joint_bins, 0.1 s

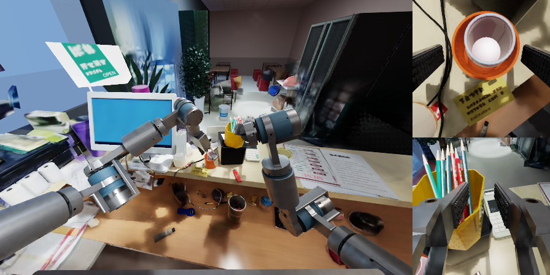R joints 157 -105 -113 -94 -26 110 29, 614 -188 502, 85 -25 -47, -31 -95 -6, 34. L joints -154 -107 143 -61 -39 89 -11, 598 -17 332, 26 -28 -92, -75 -66 -1, 92. Torso joints 138. Base. Camera 47 0 839, 83 0 -56, 0 -100 -1

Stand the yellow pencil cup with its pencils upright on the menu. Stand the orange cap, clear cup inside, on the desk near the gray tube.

128 128 128 128 128 127 128 93 129 128 128 128 128 128 128 252 128 128 128 128
